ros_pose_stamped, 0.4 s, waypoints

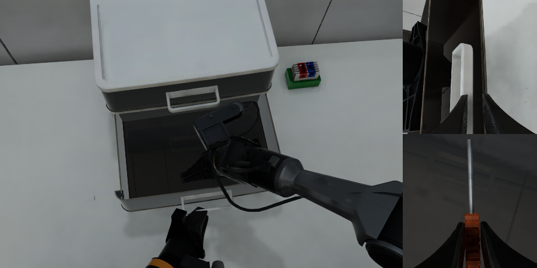R 297 -30 123, 34 13 -93, 36 -93 0, 14. L 178 6 147, 77 -49 -41, -49 -4 -87, 13. Camera 5 23 950, 39 -4 -92, -9 -100 0
right_pose: {position: {x: 0.2965, y: -0.0298, z: 0.1231}, orientation: {x: -0.967, y: -0.177, z: -0.182, w: 0.036}}
right_gripper: {position: 0.0138}
left_pose: {position: {x: 0.1782, y: 0.0062, z: 0.1472}, orientation: {x: -0.510, y: 0.668, z: -0.509, w: 0.188}}
left_gripper: {position: 0.0131}

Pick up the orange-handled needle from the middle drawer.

right_pose: {position: {x: 0.2921, y: -0.0316, z: 0.1387}, orientation: {x: -0.966, y: -0.179, z: -0.182, w: 0.036}}
right_gripper: {position: 0.0036}
left_pose: {position: {x: 0.1783, y: 0.0062, z: 0.1474}, orientation: {x: -0.510, y: 0.668, z: -0.509, w: 0.188}}
left_gripper: {position: 0.0081}
